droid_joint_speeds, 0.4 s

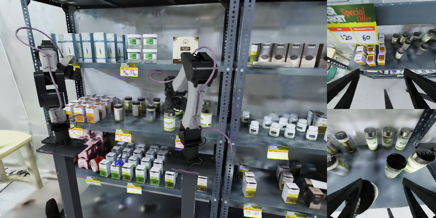R joints 30 75 34 2 28 20, 342 -200 139, 83 -5 -55, -6 -100 1, 86. L joints 41 36 59 -63 33 26, 192 356 308, 84 1 -54, 0 -100 -2, 90. Camera -730 -366 477, 93 22 -31, 23 -97 0

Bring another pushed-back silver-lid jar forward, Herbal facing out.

[0.05, 0.42, 0.42, -0.53, 0.43, 0.64, 0.04, 0.00, 0.00, 0.00, 0.00, 0.00, 0.00, 0.00]
